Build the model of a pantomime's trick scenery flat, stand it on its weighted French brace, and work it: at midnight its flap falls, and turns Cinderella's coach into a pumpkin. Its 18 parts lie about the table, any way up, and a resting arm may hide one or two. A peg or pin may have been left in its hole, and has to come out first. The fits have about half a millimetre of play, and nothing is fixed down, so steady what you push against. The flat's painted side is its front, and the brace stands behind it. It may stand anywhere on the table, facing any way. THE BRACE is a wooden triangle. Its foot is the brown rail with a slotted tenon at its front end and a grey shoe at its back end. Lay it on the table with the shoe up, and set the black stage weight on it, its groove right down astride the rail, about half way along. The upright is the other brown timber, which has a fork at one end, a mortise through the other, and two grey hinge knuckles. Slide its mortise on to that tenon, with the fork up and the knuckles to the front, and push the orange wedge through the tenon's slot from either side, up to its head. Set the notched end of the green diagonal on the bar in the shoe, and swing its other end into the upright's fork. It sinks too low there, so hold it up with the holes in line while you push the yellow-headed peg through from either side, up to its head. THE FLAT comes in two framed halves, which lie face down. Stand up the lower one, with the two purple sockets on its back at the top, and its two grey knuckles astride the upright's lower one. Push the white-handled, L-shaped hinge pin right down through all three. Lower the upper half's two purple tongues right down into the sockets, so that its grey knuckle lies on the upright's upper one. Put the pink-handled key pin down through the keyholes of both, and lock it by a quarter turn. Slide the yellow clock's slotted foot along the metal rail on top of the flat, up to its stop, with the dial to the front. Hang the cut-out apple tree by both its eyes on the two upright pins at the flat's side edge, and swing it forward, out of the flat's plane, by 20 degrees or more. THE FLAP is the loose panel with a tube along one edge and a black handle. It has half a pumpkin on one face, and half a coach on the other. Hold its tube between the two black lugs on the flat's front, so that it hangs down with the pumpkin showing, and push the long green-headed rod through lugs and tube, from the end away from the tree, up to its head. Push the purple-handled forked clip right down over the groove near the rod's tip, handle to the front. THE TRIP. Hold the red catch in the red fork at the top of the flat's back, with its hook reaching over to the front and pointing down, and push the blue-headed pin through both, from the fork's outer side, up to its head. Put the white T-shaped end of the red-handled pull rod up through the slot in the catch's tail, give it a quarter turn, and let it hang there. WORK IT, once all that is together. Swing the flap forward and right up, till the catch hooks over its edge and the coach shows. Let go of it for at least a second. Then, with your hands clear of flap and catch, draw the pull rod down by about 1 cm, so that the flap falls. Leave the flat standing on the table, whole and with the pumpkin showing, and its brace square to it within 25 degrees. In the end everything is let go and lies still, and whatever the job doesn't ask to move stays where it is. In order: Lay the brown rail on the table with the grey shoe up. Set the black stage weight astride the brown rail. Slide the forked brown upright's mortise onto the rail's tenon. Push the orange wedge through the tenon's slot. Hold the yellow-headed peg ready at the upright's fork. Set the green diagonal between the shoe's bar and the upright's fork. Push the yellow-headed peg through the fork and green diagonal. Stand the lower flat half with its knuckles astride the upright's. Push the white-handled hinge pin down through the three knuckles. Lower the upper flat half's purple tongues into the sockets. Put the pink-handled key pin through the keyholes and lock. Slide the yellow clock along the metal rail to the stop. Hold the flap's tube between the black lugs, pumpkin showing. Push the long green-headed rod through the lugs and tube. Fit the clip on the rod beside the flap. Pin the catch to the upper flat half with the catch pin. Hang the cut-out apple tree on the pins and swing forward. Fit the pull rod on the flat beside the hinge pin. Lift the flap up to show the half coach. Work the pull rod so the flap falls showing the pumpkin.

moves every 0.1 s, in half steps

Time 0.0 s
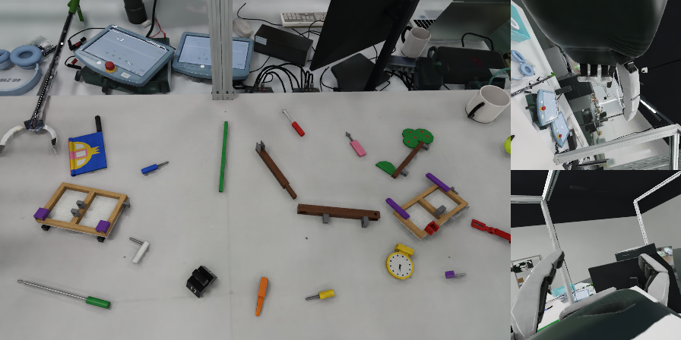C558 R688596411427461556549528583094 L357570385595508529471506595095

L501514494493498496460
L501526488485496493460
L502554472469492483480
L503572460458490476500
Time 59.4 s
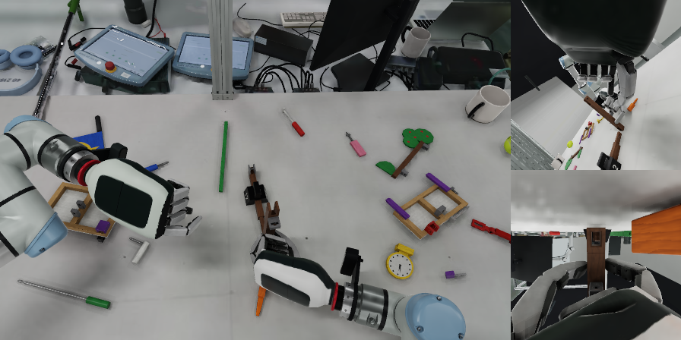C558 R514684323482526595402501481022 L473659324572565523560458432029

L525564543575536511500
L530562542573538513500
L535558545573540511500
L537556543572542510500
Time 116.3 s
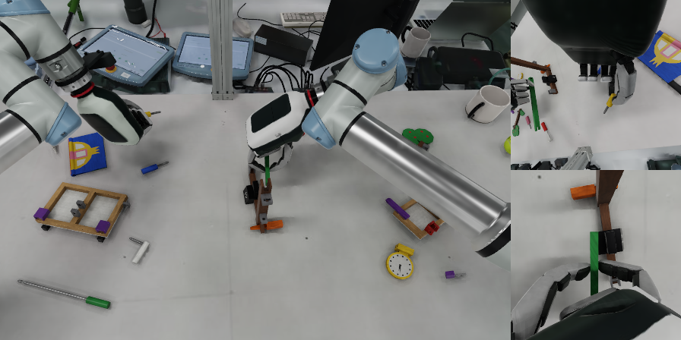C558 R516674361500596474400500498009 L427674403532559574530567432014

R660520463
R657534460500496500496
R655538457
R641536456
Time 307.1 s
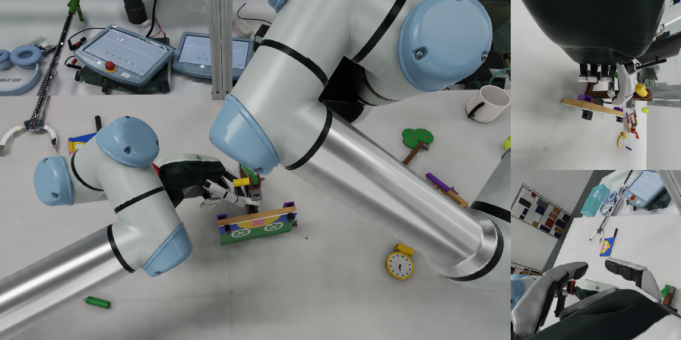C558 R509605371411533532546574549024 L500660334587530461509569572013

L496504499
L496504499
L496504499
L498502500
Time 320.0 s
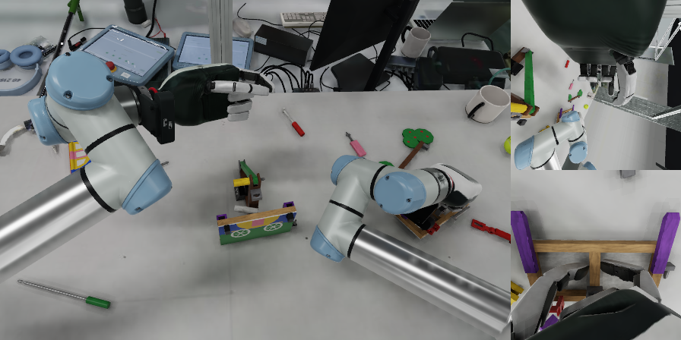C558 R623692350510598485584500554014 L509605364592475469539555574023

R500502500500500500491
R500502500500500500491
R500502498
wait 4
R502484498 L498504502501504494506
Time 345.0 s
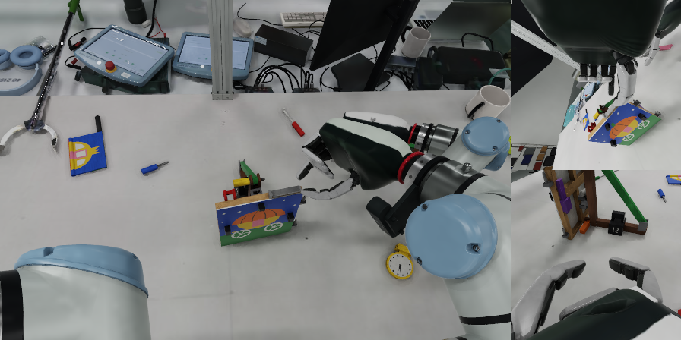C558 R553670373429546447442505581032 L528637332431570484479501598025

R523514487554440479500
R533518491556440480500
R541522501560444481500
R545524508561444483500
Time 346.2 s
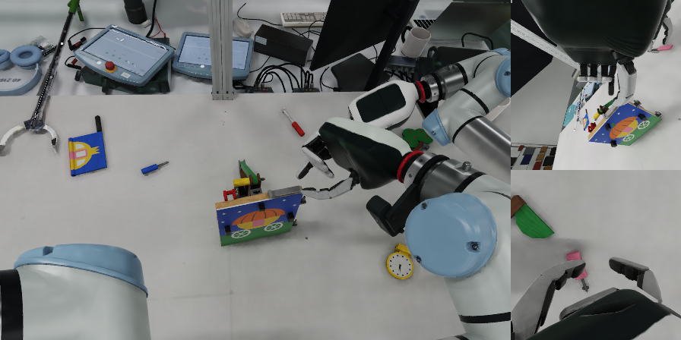C558 R579682389492600504403493478032 L528636332431570484478501598025

R530498556541466493500
R524496548534472493500
R515494534523480497500
R509496525515486497500
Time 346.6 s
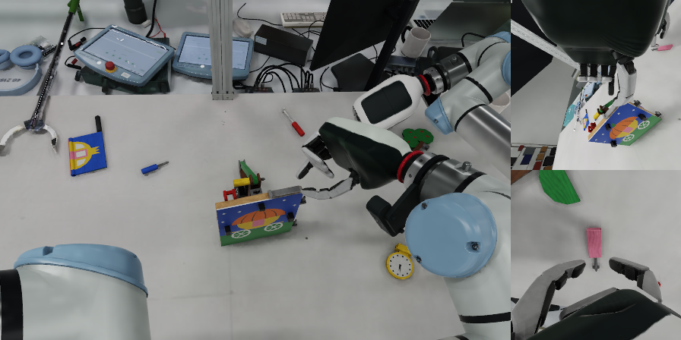C558 R584681396493597522408502462032 L528636332431570484478501598025

R503498513506494499500
R501498506
hold
hold
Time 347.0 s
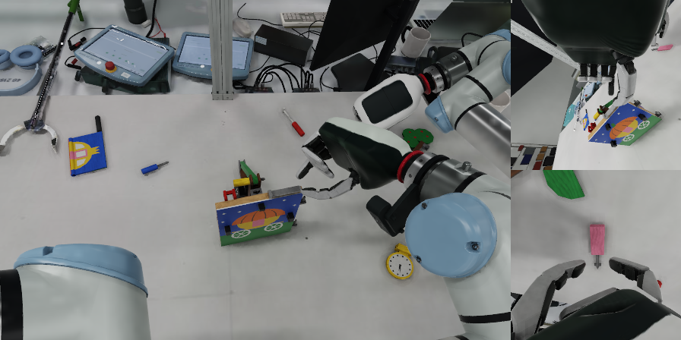C558 R584681397493597524408503460033 L528636332431570484478501598025

hold
R500506502
R502516502500498502500
R501524504
R500526502499498504500
R497524503
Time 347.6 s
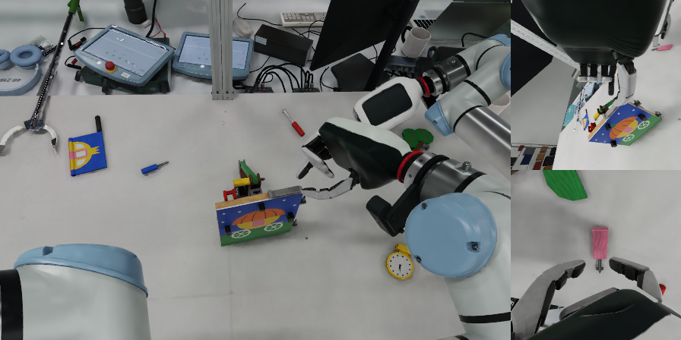C558 R585685398491597524409502460033 L528636332431570484478501598025

R498526502499498504500
R495526503
R493528503
R493526505
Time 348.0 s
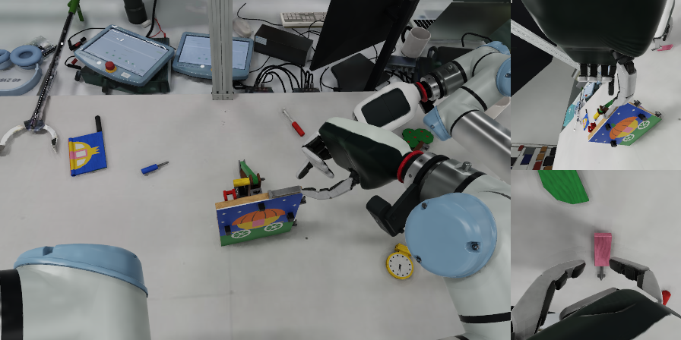C558 R585690399490597524409501459033 L528636332431570484478501598025

R491524504
R493518503
R492512500
R494510501
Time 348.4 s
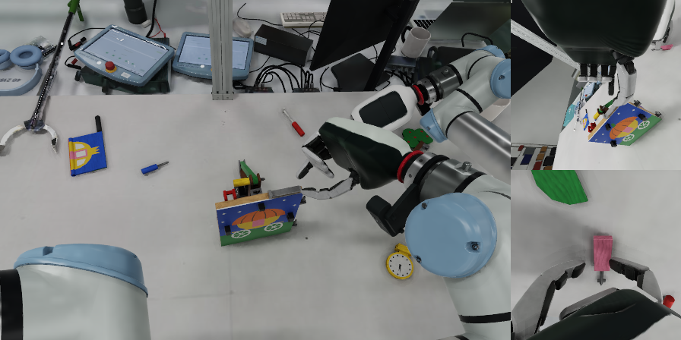C558 R585693400490597524409500459033 L528636332431570484478501598025

R494510501
R496508499
R497504497
R495502497
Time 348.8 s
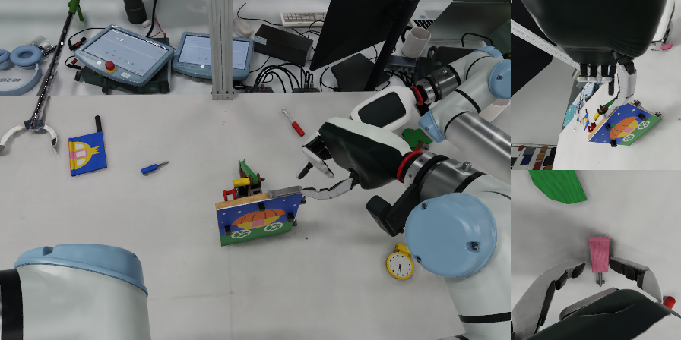C558 R585693400490597524409500459033 L528636332431570484478501598025

R497502497
R497504497
R498504498500498500495
R498506500500498500495
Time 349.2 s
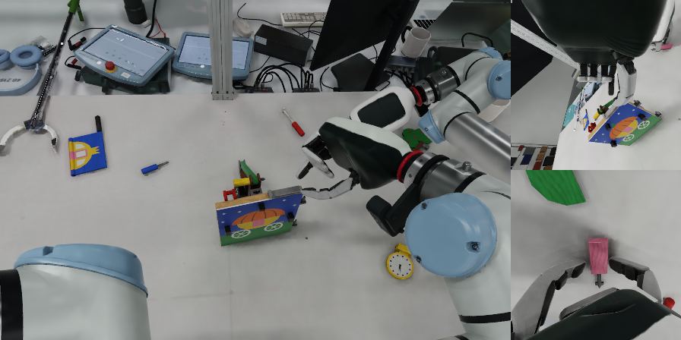C558 R584694400490597524409500459033 L528636332431570484478501598025

R496504501500500500487
R494504501500500500488
R496502499500500500477
R498502500500500500481
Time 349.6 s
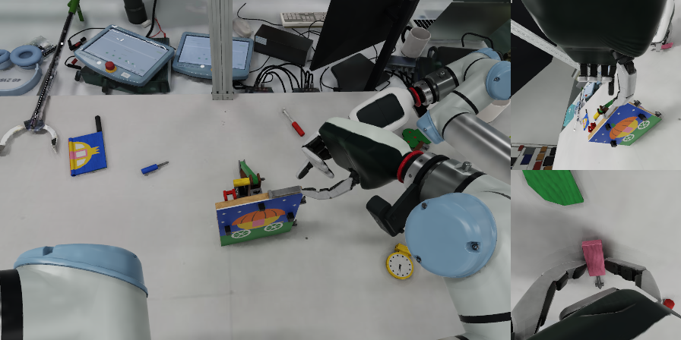C558 R584695400490597523409500459023 L528636332431570484478501598025

R498500500500500500482
R498500500500500500482
hold
hold
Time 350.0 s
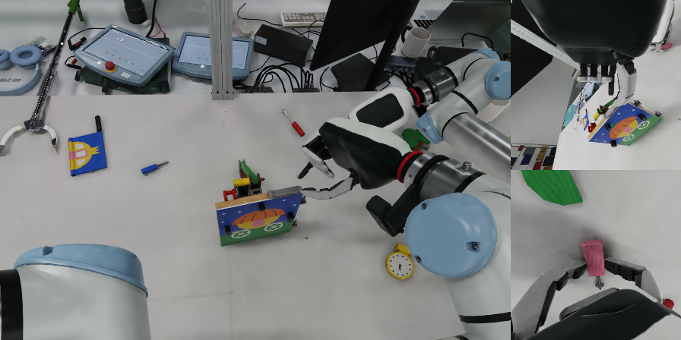C558 R584695400490597523409500459023 L528636332431570484478501598025

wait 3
R500486500 L495494503504494493500
R500470500 L492488508505486487500
R502446500 L482474516512472474500
R503432503 L475466521516462467500
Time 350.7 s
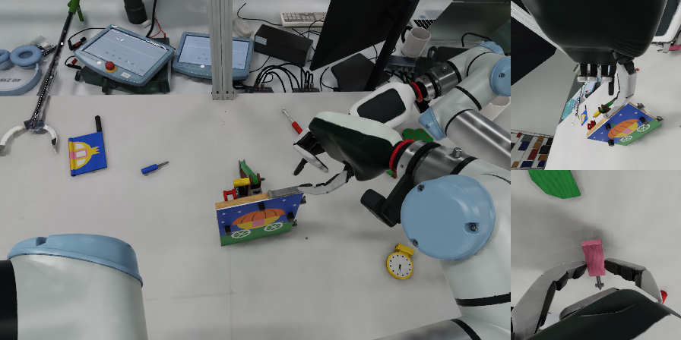C558 R583688399489597523409500458023 L525634334441578480467500595025

R480438498499502506490 L471446528524452456500
R461456491497502512490 L462448532527446455500
R422466482496504520490 L459442538533440452500
R397470476494504525490 L456442539533440454500
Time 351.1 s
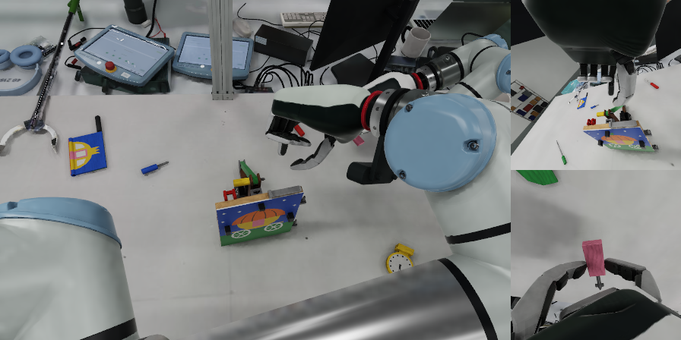C558 R573680398482596522409492460023 L519624340473594481437498577025

R374466469493508531490 L453444543536440457500
R370462468491508533490 L449448546536440459500
R367452464490510535490 L442452548539438462500
R366448465488508534490 L437454551539436464500
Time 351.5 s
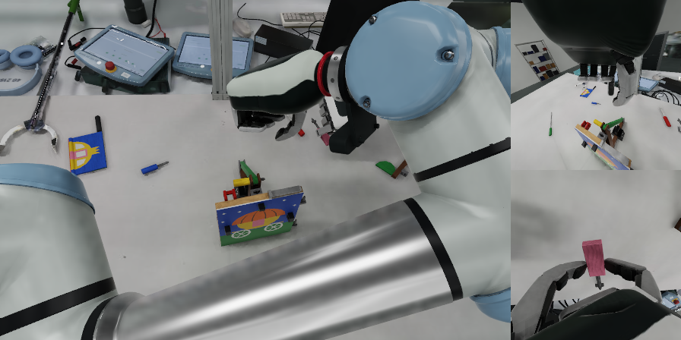C558 R549672392463591518411471465023 L509614348503600500412503547025

R369440462488510536490 L433456550541438466500
R373438463488510536490 L429458551542438470500
R377430464487512538490 L429462543538446476500
R383428465485514540490 L432464538533450481500
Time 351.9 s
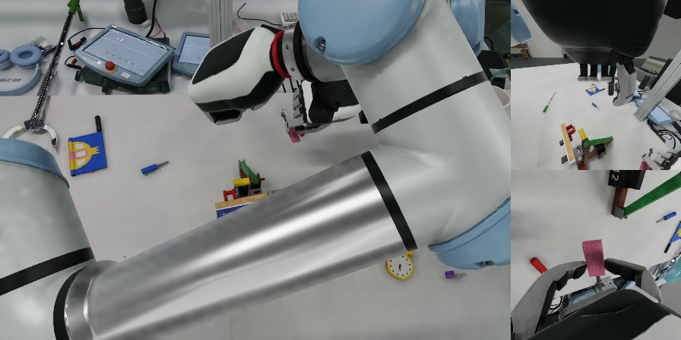C558 R525660385444581514419448475023 L496607357516595529402512513025

R387420464482516541490 L445472526526462485500
R391414465480516541490 L452476522521470488500
R399408467478518542490 L468486513514482493500
R404402470476518544490 L477488509510486494500
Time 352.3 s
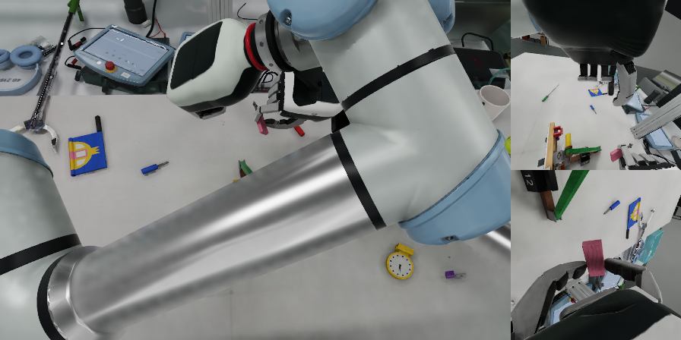C558 R508646379427568512431428488023 L489603361516589542402518498025

R416398471473522547490 L491496502504494499500
R426394475470524549490 L496498501
R445402481469526548490
R460410487469526544490
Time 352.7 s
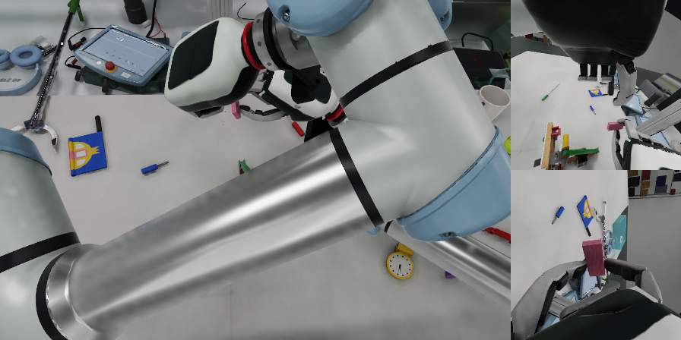C558 R492625374411542514460410515023 L487602361515588545402519496025

R479434493473522537490
R489446493477520530490
R498470500483514519490
R500480498489510512490
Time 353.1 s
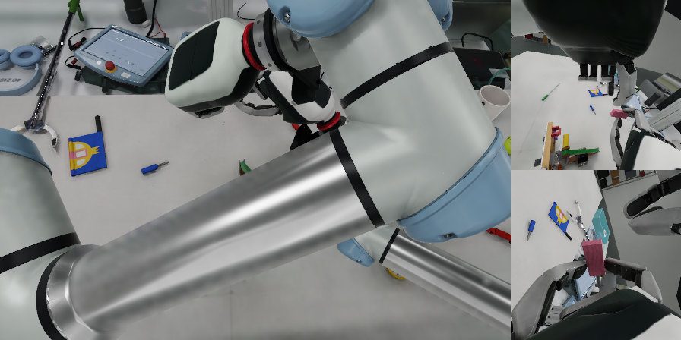C558 R490616373406529520478407531023 L488603361515588545402519496025

R502494502495504505490
hold
hold
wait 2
L501510504506498499500
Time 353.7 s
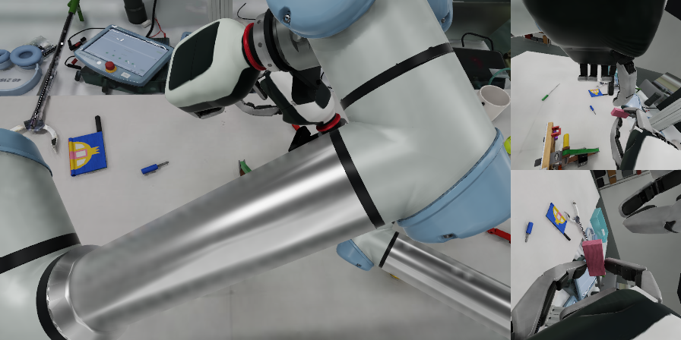C558 R490615373406527521480408532023 L488603361515588545402519496025

L504520509511498498500
L507528514517498496500
L509530514517498496500
L507532516513498497500
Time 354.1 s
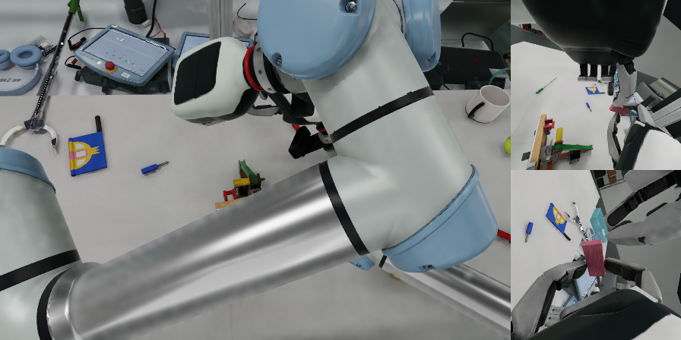C558 R490615373406527521480408532023 L489608363516583553402521496025

L506532518508498500500
L506528520
L506526518
L503520513
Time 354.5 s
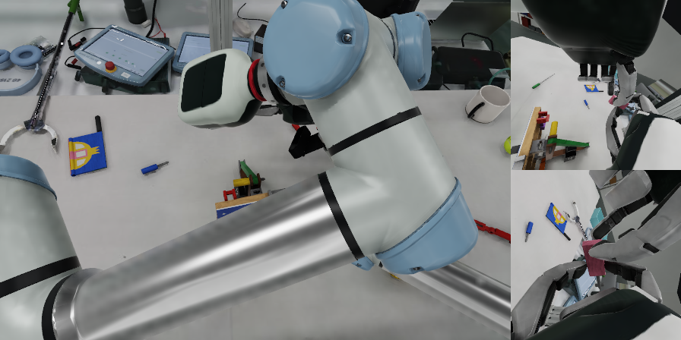C558 R490615373406527521480408532023 L490613366516582555402521497025

L502514511
L501506506500500500495
L499502504500500500495
hold
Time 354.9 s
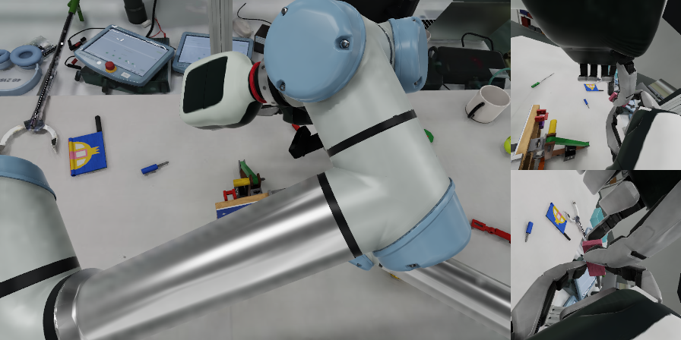C558 R490615373406527521480408532023 L490614367516582555402521497025

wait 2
L499500504500500500493
L499502504500500500493
L499504506500500500489
L497506505500500500491
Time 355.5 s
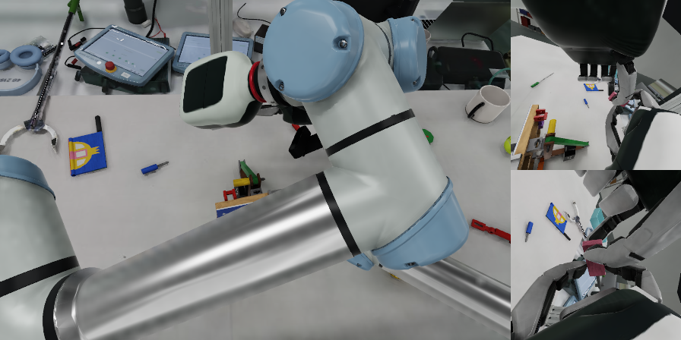C558 R490615373406527521480408533023 L490615368516582555402521497011

L497504503500500500490
L498502502500500500494
L498500500500498500495
L498500500500498500495
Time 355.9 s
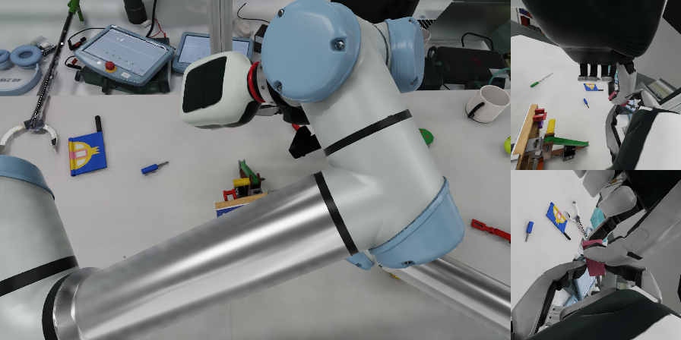C558 R490616374406528521480408533023 L490615368516582555402521497009

L498500500500498500495
R498496498
R498496498
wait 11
R500498498500498502514
R500498498500498502507
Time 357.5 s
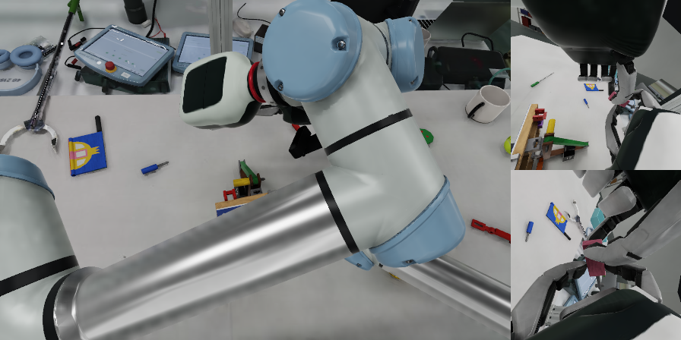C558 R490616373406527521480408533023 L490615368516582555402521496009

hold
hold
hold
hold
R502498498502500500514
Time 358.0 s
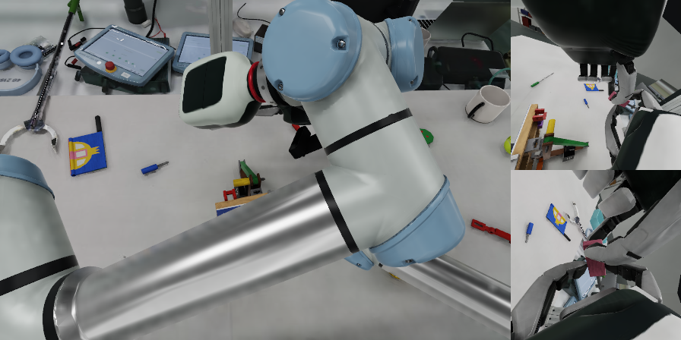C558 R490615373406527520481407533026 L490615368515582555402521496009

R507500497502500500514
R504502499500500500509
R504506501498502498505
R504506501
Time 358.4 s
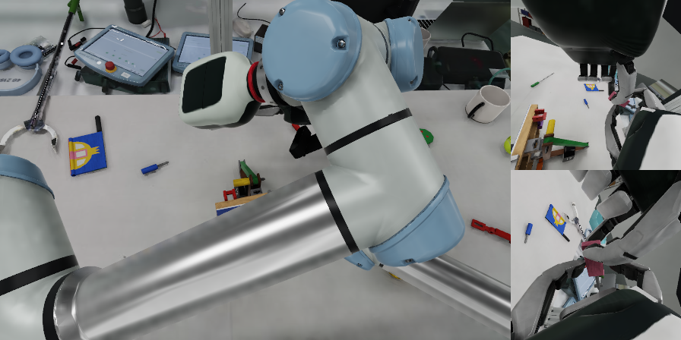C558 R491615373406527520481407532032 L489615368515582555402521496009

R504504501
R502506500
R502506502
R502506502
R502506500
R502504500
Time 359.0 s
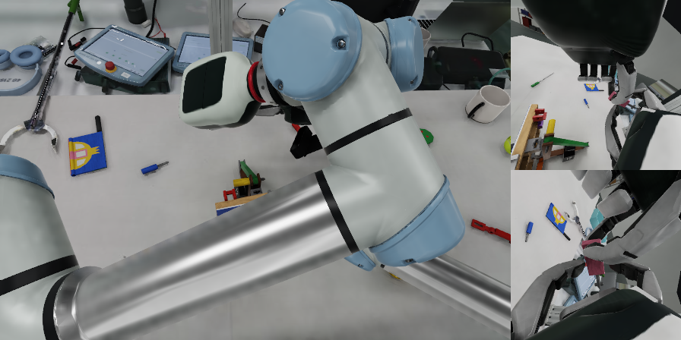C558 R491615373406527521480407533032 L490615368515582555402521496009

hold
hold
hold
R511496496
R524492493
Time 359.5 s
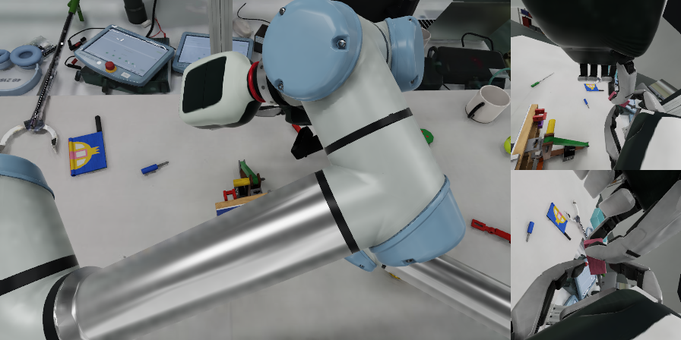C558 R492615373406528521480408533032 L490615368515582555402521496009

R543488491
R551484491
R545486492
R534488493
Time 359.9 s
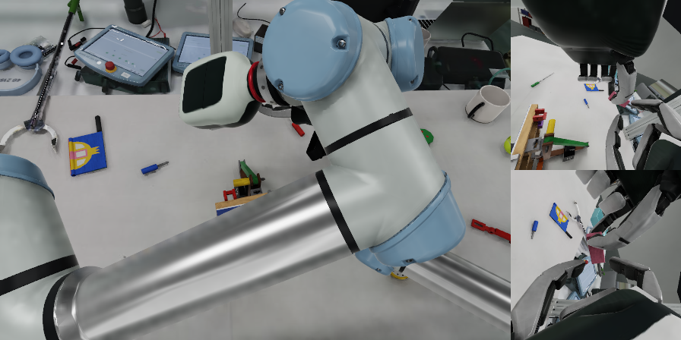C558 R500613371406527521480408533033 L490615368515582555402521496009

R519494498
R510496500
hold
hold
R519494508 L505500495493508503495
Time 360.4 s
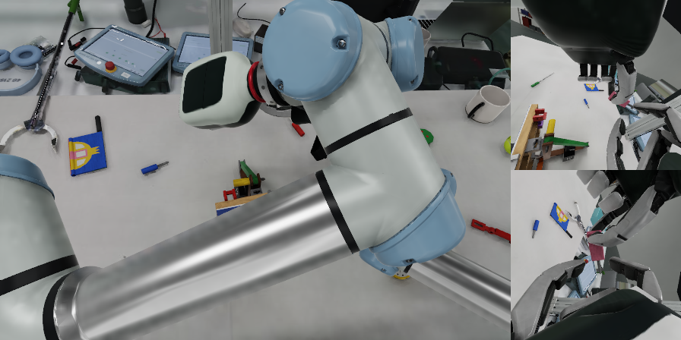C558 R502613371406528521480408533033 L490615368515582555402521496009

R533488516 L508500492489516504495
R569476528 L513496480477530509495
R592468537 L512496474472538514495
R612462540 L509498467467542519495
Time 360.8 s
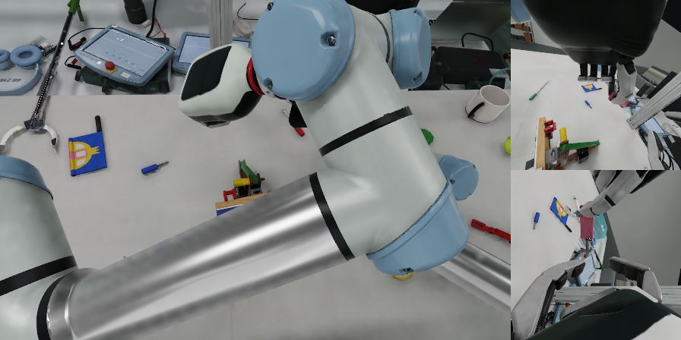C558 R515608376406528521480408533033 L493614364519590539402515513009

R610462537 L506498466469540518495
R596468530 L504500466471536518495
R579472524 L503502468475534519495
R554482514 L503504468475534519495
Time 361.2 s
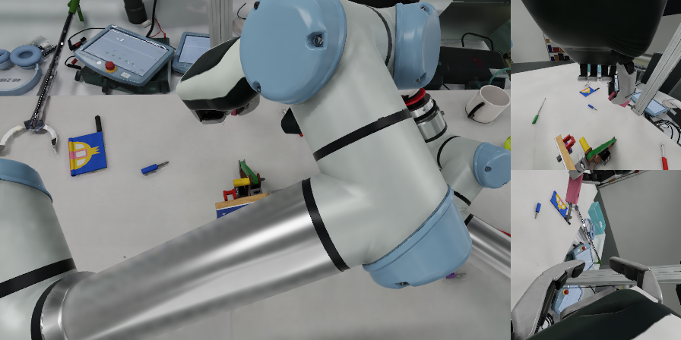C558 R531603381406527521480408533033 L494613358515597518406508533009

R539488509 L504504464475536519495
R520494504 L503508458472538524495
R508496502 L504510454471542528495
L508512446467550538495
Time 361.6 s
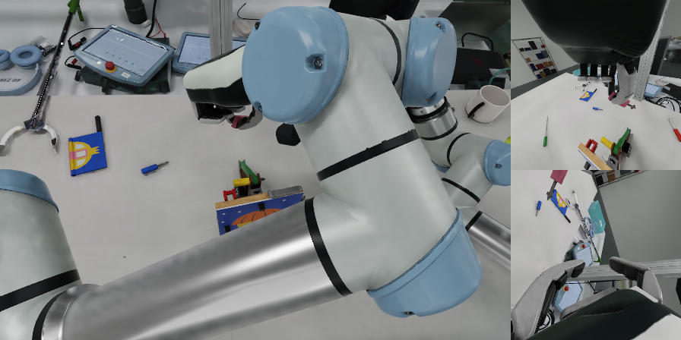C558 R535602382406528521480408533033 L495614350501600498417502555009

L513510441462556541495
L512516439461560546495
L515512444463560547495
L518514455469554546495
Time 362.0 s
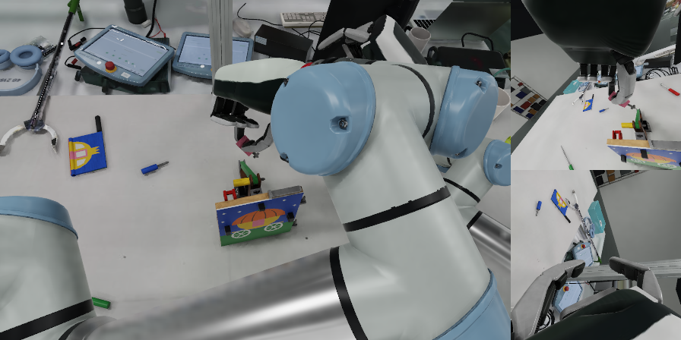C558 R535602382406528521480408533033 L498616340469593481443498582009

L517518463471550547495
L520522474477540540495
L523520481482534533495
L523524489486526526495
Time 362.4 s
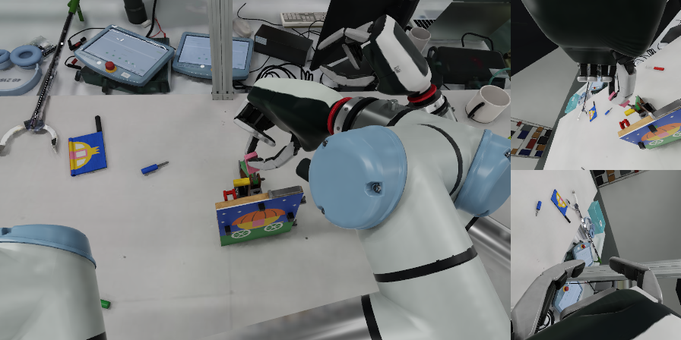C558 R535601382406528521480408533033 L502620335442579480466499594009

L522526493489524522495
L517524496492518517495
L513520497495512513495
L503514497496506507495
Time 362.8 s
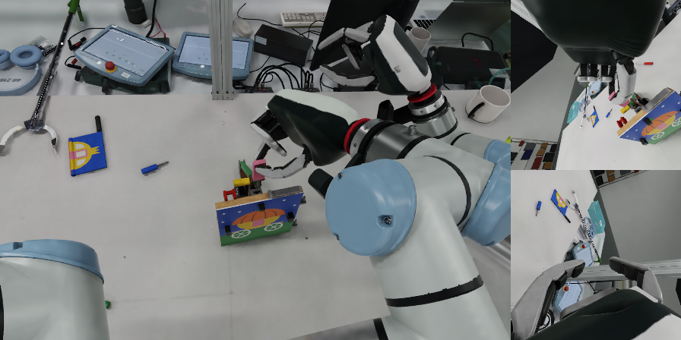C558 R535601382406528521480408533033 L505624334432571483476501597009

L500508498
hold
L498504502
L498502502
L496502501
L496502501
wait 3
L498502500498500498495
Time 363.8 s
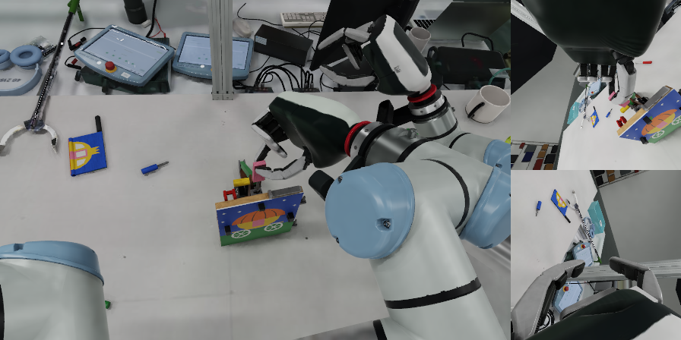C558 R535601382406528521480408533033 L505624334432571483477502597009

L500502498497502495495
L500504498494504492495
L500504498492506492495
L500504498492506492495
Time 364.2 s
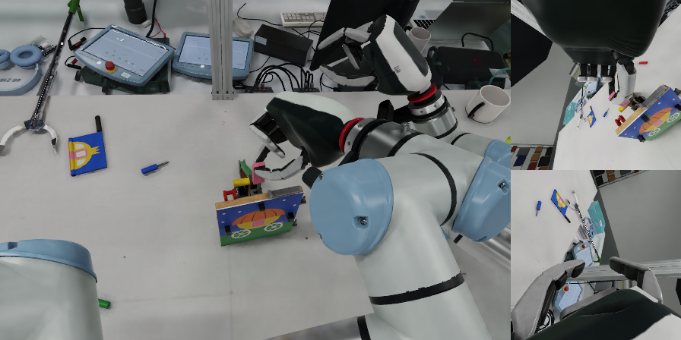C558 R535601382406528521480408533033 L505625333434573482479506598009

L503502497494506492495
L502506498495504495495
L500508498
L500508500
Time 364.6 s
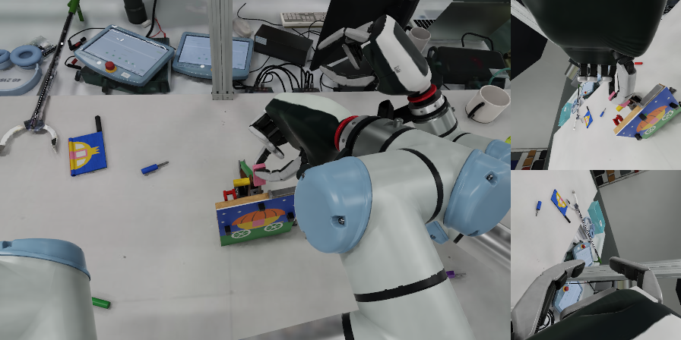C558 R535601382406528521480408533033 L505626333436574481482510598009

hold
hold
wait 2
L502500498501504496495
L502500498499506496495
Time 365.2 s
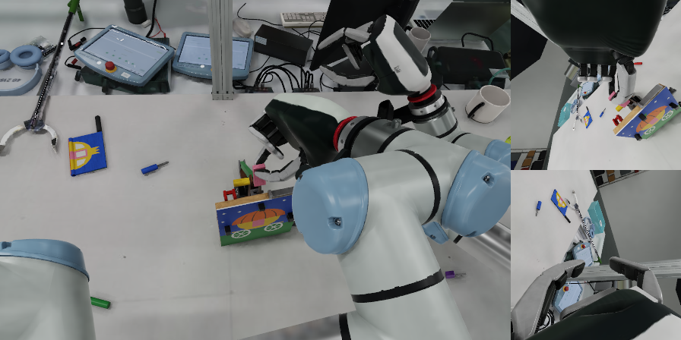C558 R535601382406527521480408533033 L505626333436575481483510598009

L502500498499506496495
hold
hold
hold
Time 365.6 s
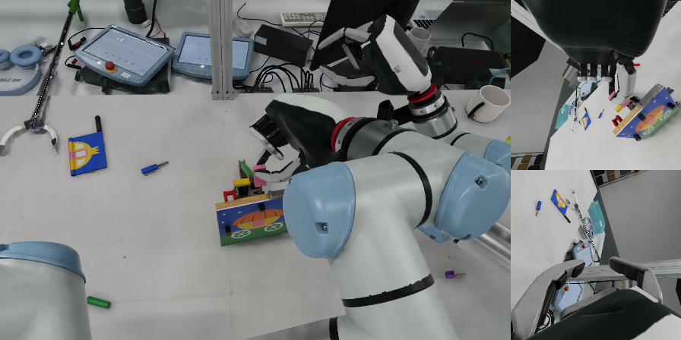C558 R535601382406527521480408533033 L505626333437576482485511598009

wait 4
L500500500500498502495
hold
hold
L502496500
hold
hold
L500498500502500502495
L500502500
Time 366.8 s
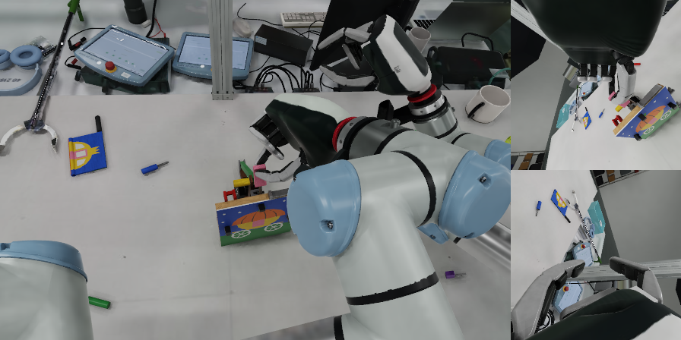C558 R535601382406527521480408533033 L505626333436575482484510598009

L500506500
L502512498
L500512498
L498514498
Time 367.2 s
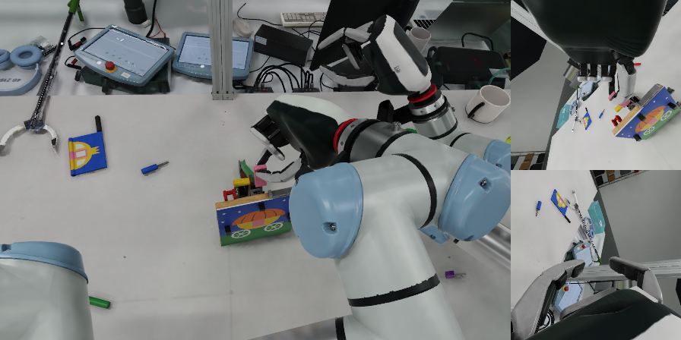C558 R535601382406527521480408533033 L506627333436575482484510598009

L498516498
L498512498
L499512496
L497512495
L497512495
L497512495
L497512495
L497512495
L497512495
L497512495
L497512495
L497512495
L497512495
L497512495
L497506495
L497500495
L497496495
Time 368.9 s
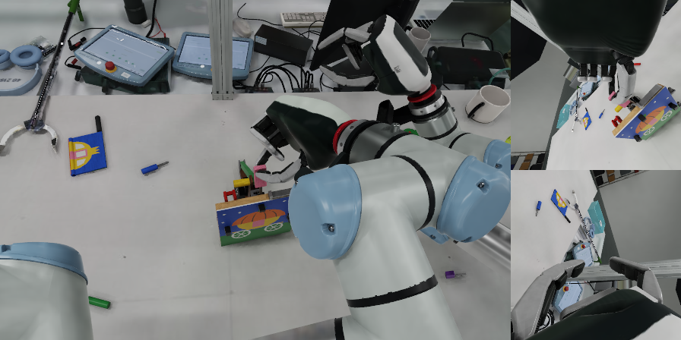C558 R535601382406527521480408533033 L506627333436575483484510598009

L498494498
L500494498
L500496500
hold
